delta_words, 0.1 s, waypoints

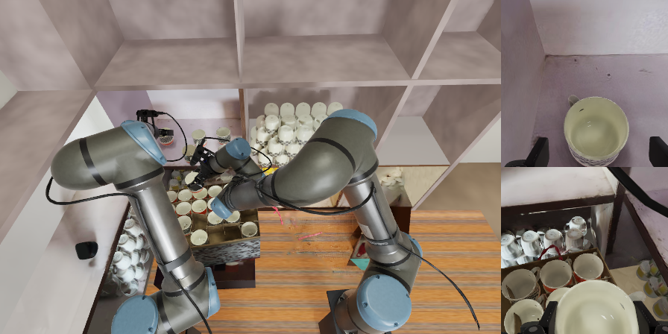R -262 849 626, -69 71 14, 19 0 98, 68. L -453 853 905, 1 71 71, 100 0 -2, 88. Camera 942, -2 78 63, 100 3 0

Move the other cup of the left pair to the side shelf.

R right 0 tipaway 0 close 38 L down 23 away 32 tipnear 1
